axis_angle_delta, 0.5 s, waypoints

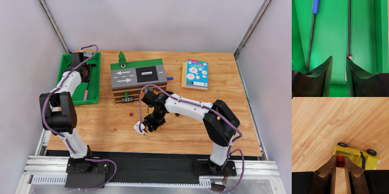R 188 -14 55, -27 31 -91, 74 67 1, 15. L 452 386 115, 63 21 -75, 0 -96 -28, 20. Camera -164 19 960, 51 1 -86, 2 -100 0

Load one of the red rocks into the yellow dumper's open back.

right position: 0.0 -0.1 -0.4; rotation: -0.93 0.01 -0.37 0.7; gripper: 3.4
left position: 0.0 0.0 0.0; rotation: 0.47 -0.05 0.88 0.5; gripper: 2.1
